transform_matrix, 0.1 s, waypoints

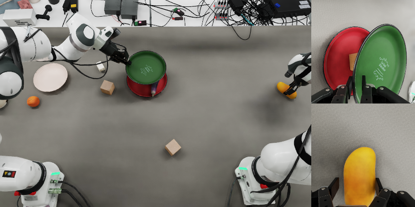R 459 -840 35, 0 -1 -100, 72 -70 1, 69. L 582 118 151, -18 -66 -73, -19 -71 68, 21. Camera -55 -1 1053, 39 -3 -92, -3 -100 2
right matrix: 0.698 0.716 0.005 0.459 0.716 -0.698 -0.008 -0.840 -0.002 0.009 -1.000 0.035; gripper: 0.069
left matrix: 0.966 -0.189 -0.176 0.582 -0.258 -0.708 -0.657 0.118 0.000 0.680 -0.733 0.151; gripper: 0.021

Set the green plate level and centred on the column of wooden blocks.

right matrix: 0.702 0.713 0.002 0.463 0.713 -0.702 -0.004 -0.843 -0.001 0.004 -1.000 0.028; gripper: 0.063
left matrix: 0.966 -0.188 -0.180 0.580 -0.260 -0.704 -0.660 0.117 -0.003 0.684 -0.729 0.150; gripper: 0.052
